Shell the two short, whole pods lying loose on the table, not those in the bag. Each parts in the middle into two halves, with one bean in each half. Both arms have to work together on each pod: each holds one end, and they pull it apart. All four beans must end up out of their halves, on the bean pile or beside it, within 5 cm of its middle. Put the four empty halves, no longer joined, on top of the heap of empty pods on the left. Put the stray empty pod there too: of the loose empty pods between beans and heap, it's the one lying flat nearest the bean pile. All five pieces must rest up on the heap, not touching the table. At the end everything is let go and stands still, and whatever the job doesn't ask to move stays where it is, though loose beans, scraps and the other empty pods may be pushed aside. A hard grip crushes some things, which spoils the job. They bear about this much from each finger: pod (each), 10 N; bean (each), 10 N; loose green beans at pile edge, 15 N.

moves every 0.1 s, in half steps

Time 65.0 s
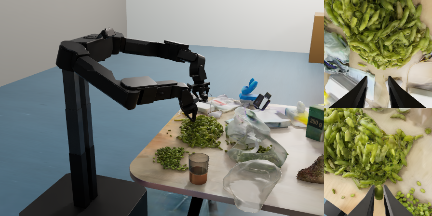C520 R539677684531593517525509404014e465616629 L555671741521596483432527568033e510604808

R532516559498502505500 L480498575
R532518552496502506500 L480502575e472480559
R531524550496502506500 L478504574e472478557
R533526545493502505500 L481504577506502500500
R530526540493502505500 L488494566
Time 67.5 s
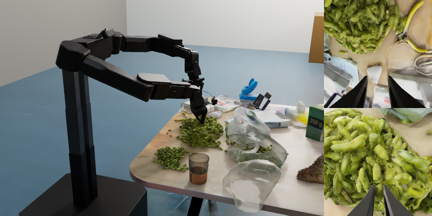C520 R552690707525597509522503403014e478619662 L550672763520597485433525569033e501598825

hold
R499500498501500502513
R500500500501500502513
R501500497500500500508
hold
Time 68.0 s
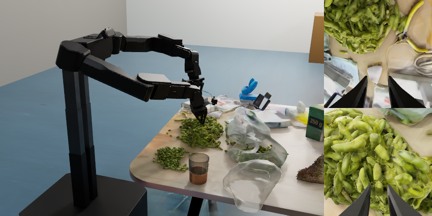C520 R552690707525596509523503403026e478619662 L550672763521597485433525569033e501598825

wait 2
R500494500
R500488500
R502466499500500500507
R502446499500500500507
R489422476501498496505
R473414442
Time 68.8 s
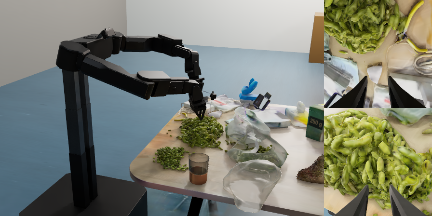C520 R550683708523597508524502403033e479616659 L550672763521597485433525569033e501598825

R459440423
R459460434
R453472453
R472476474
R474480463
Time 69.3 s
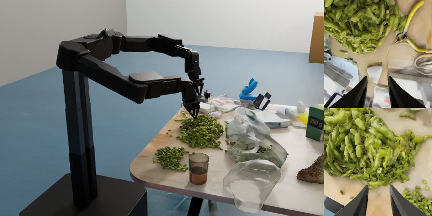C520 R539676691524597508524502403033e471613638 L550672763521597485433525569033e501598825

R466480453
R459480438
R474484452
R478486470
R480486473
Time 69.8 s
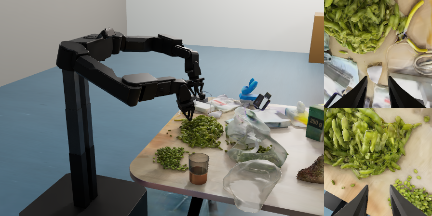C520 R532675682524597508524502403033e465612628 L550672763521597485433525569033e501598825

R478486470
R483488466
R487490477
R489490483
R489490483
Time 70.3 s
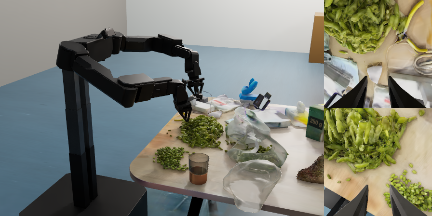C520 R528674677524597508524502403033e461612623 L550672763521597485433525569033e501598825

R491490480
R491492482
R491492482
R493492488
R497494491
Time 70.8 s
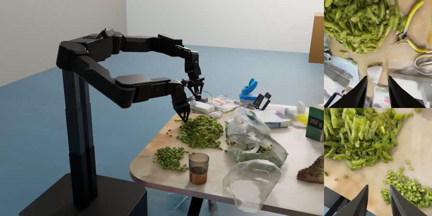C520 R527674674524597508524502403033e459611620 L550672763521597485433525569033e501598825

R499494496
R499494496
R498494494
R498494494
R500496494
hold
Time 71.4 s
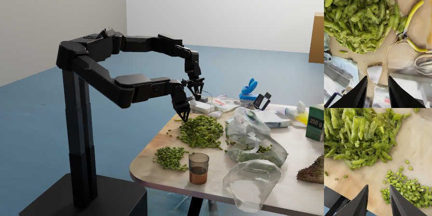C520 R527673674525597508523502403033e458611619 L550672763521597485433525569033e501598825

hold
hold
hold
hold
hold
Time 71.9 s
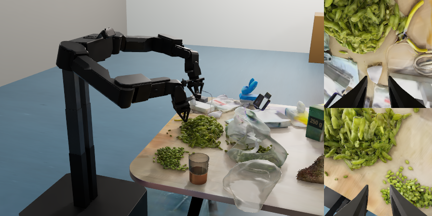C520 R527673673525597508523502403033e458611619 L550672763521597485433525569033e501598825

hold
hold
hold
hold
hold
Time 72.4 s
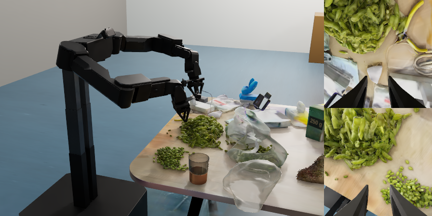C520 R527673674525597508523503403033e458611619 L550672763521597485433525569033e501598825

hold
hold
hold
hold
hold
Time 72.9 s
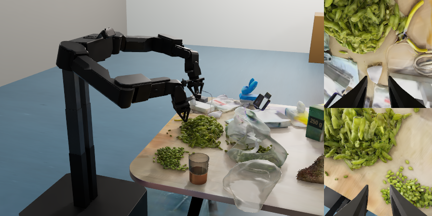C520 R527673674525597508523503403033e458611619 L550672763521597485433525569033e501598825

done
